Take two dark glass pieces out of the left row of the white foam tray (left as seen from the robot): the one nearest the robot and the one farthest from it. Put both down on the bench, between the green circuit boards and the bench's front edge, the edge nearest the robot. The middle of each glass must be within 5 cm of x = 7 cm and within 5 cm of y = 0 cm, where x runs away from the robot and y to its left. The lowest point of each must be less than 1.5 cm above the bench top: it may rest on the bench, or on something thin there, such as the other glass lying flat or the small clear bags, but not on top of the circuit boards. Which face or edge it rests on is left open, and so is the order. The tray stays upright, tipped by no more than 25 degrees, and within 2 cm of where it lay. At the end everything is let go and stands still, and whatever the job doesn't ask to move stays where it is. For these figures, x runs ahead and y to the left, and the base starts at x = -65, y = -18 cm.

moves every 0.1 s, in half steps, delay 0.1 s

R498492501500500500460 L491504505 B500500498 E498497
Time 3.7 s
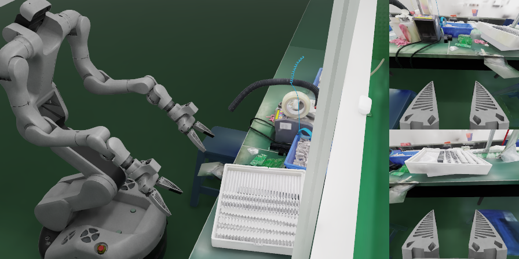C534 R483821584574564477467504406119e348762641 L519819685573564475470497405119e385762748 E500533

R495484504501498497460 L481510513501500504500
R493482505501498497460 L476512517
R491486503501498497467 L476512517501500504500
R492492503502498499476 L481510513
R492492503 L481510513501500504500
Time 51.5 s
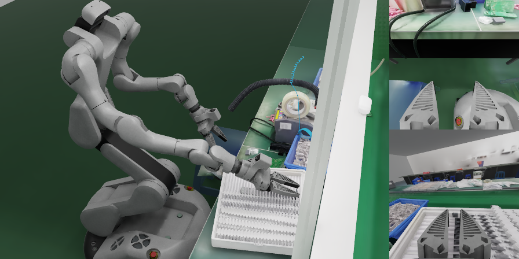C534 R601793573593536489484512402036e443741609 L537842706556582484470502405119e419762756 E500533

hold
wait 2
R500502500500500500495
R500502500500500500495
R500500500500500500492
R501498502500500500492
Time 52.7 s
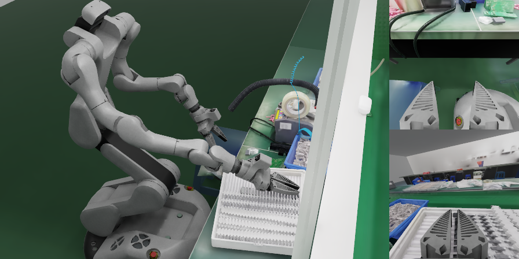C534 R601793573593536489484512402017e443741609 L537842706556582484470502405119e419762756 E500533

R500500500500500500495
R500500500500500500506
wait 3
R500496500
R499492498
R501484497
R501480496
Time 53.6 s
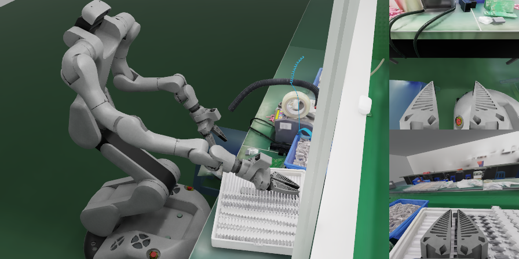C534 R601792573593536489484512402017e443741608 L537842706556582484470502405119e419762756 E500533

R498472494
R498468494
R499480496
R499492498
R499496498
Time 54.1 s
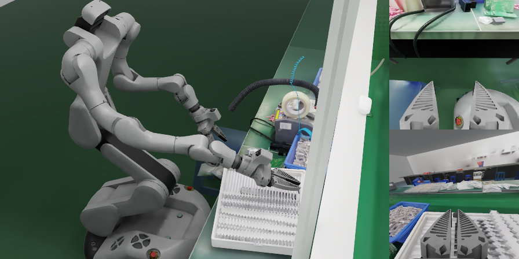C534 R601787572593536489484512402017e442742606 L537842706556582484470502405119e419762756 E500533

hold
hold
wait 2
R496476499
R494452500
R483456525499500503500
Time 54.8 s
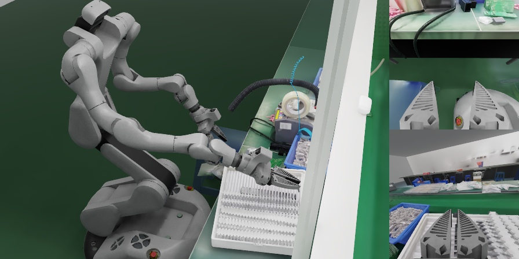C534 R601783572593536489484513402017e441742606 L537842706556582484470502405119e419762756 E500533

R472474552496498506500
R469486562496496508500
R469496562498496505500
R468504564498498505500
R465510570
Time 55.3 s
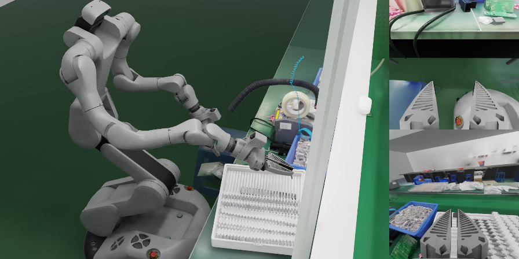C534 R594777583591539489484509402017e435747605 L537842706556582484470502405119e419762756 E500533

R479506550
R480508552501496504500
R473508562500496506500
R470508576500496506500
R483506553
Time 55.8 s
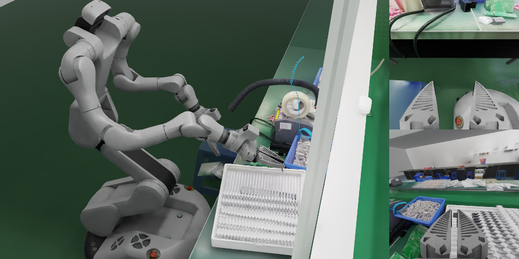C534 R587778596590543489485508402017e430751609 L537842706556582484470502405119e419762756 E500533

R481506553
R473506562501498502500
R467510580501498504500
R469508579499498504500e485516548
R467508582499496504500
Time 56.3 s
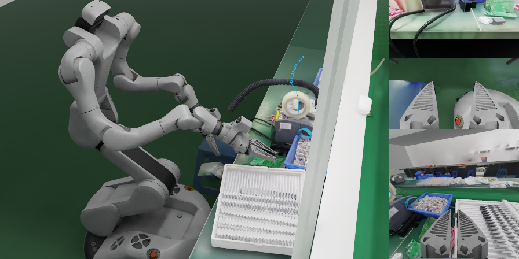C534 R581779610589545490485508401017e426755615 L537842706556582484470502405119e419762756 E500533

R468506577501498504500
R481504547
R481502547499498503500
R474502558499498504500
R469504575
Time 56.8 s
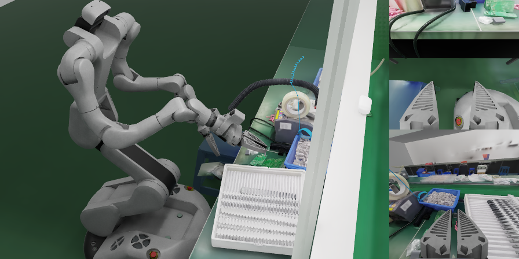C534 R574780624587548491485507401016e423757623 L537842706556582484470502405119e419762756 E500533

R481504549
R481510547499498503500
R475514555498500505500
R470516572500498506500
R473530562500500506500
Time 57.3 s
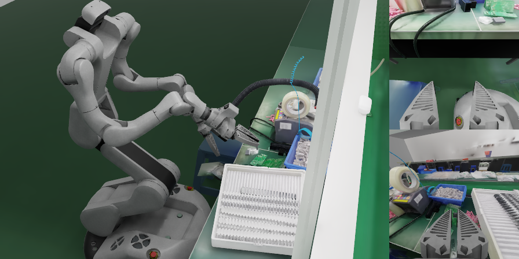C534 R568783637586551492486507401016e420759631 L537842706556582484470502405119e419762756 E500533

R477544555499502509500
R477552550497504510500
R484554539497504510500e492494549
R490556527499504509500e494492544
R493550522501504508500
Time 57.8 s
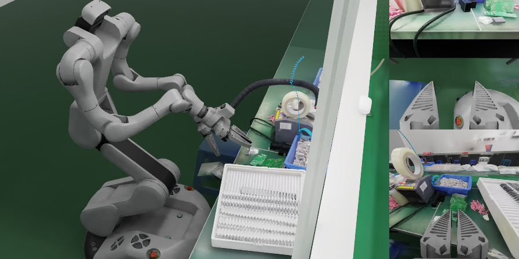C534 R562795648581557488483504401016e417758641 L537842706556582484470502405119e419762756 E500533

R496540514500504506500
R499526509
R499520509499500503500
R501518508
R501514508498500501500
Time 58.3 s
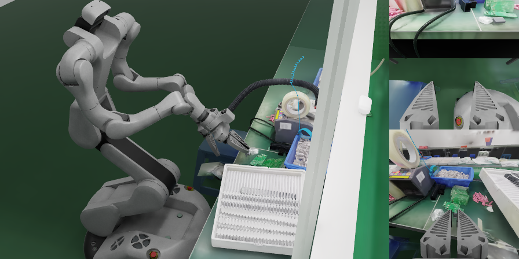C534 R561804651578562487481503402016e417757645 L537842706556582484470502405119e419762756 E500533

R503508508498502501500
R504506505
R504504505
R504502505498500501500
R504504505
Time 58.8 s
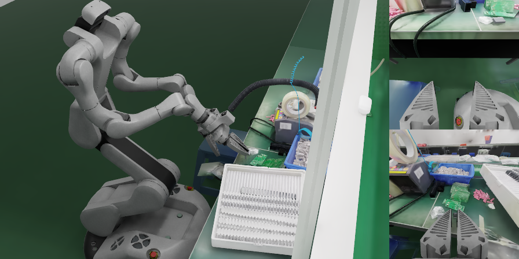C534 R560807652576563486480502402016e418757646 L537842706556582484470502405119e419762756 E500533

R503504503
R505500502
R505496502
R505494502
R505492502
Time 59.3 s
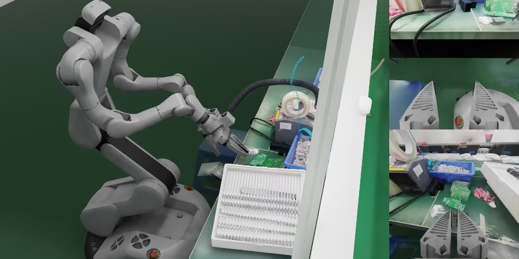C534 R560809652576564486480502402016e418757646 L537842706556582484470502405119e419762756 E500533

R505492502
R505494502
R505494502
R503496501
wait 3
R500504500
R500508500
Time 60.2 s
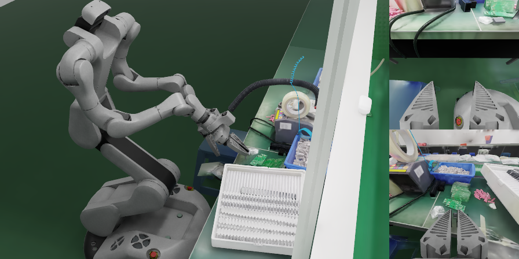C534 R561808652576563485480502402016e418757646 L537842706556582484470502405119e419762756 E500533

R500508500
R499510498
R499510498
R499510498
R499510498
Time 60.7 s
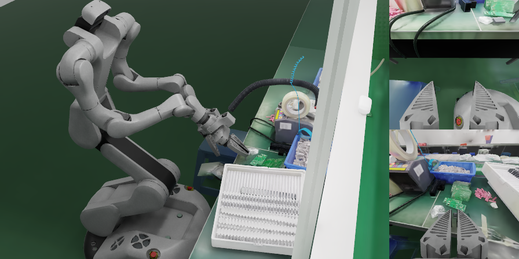C534 R561810653577563486480502402016e418757646 L537842706556582484470502405119e419762756 E500533

R500500500
R500500500
hold
hold
R497504499
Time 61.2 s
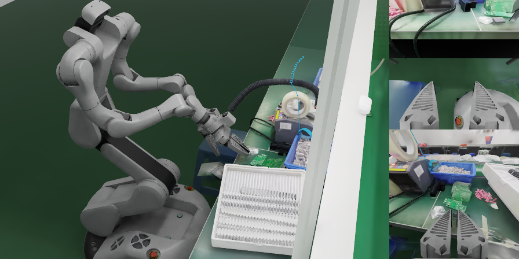C534 R562809653577562486480502402016e418757646 L537842706556582484470502405119e419762756 E500533

R497504499
R497502499500500500517
R497502499502500499517
R499502498502500499511
R498502501
hold
